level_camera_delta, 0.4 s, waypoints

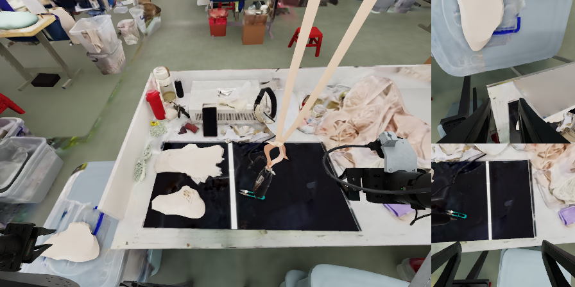R 340 396 175, 4 87 50, 100 -2 -5, 98. L -500 547 79, 4 94 33, 6 -34 94, 35. Camera 716, -2 80 60, 100 3 0

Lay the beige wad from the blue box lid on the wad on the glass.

R500500500 L390634478504496500501
